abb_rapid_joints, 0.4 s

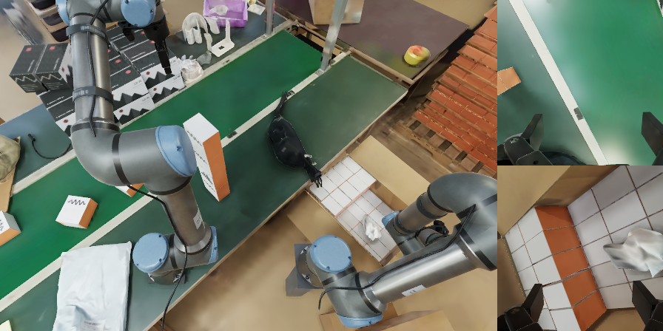R joints -157 -135 -132 6 129 13, 211 -680 -105, 63 14 -76, -74 -17 -64, 81. L joints -79 -105 -56 -111 91 -98, 586 260 446, -3 2 -100, 95 31 -2, 88. Camera -190 -45 1094, 50 2 -87, 1 -100 -2
T_ROB_R: MoveAbsJ [-156.8,-135.5,-131.8,6.1,129.5,12.7], vmax, fine, tool0;
T_ROB_R: g_MoveTo 80.9;
T_ROB_L: MoveAbsJ [-79.2,-104.8,-56.3,-110.7,91.3,-97.8], vmax, fine, tool0;
T_ROB_L: g_MoveTo 87.6;

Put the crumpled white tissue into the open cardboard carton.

Stop;
